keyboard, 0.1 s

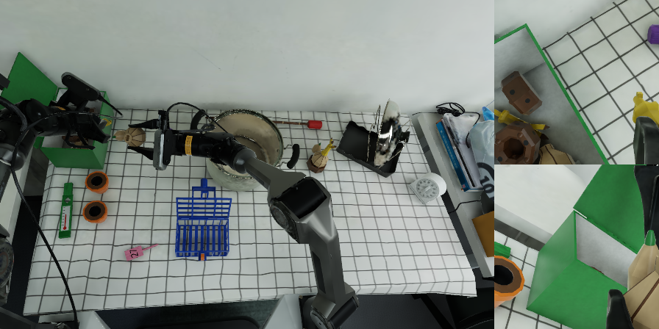R -169 681 409, -97 19 15, 0 -61 79, 46. L -254 669 435, 24 80 56, 87 8 -49, 14. Camera 864, 14 88 46, 99 -16 0

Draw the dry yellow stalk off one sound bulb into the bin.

R> d9 r3 w3 i2 q1 l1 x46 L> a8 f6 w11 i1 e2 j2 x14
